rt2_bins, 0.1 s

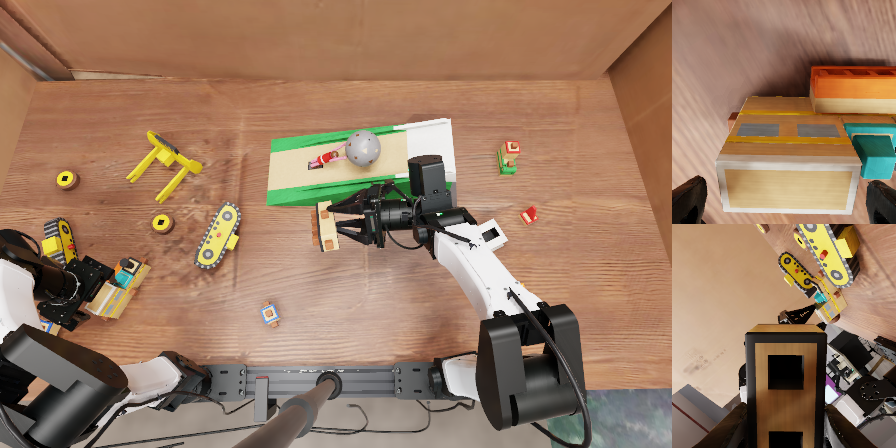R 291 -31 194, 2 97 -23, -65 -16 -74, 31. L 165 443 88, 0 0 -100, 90 -44 0, 75. Camera 53 -33 850, 33 0 -95, -1 -100 0

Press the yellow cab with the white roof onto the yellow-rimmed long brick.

0 126 132 126 129 130 132 255 129 129 134 129 127 128 36
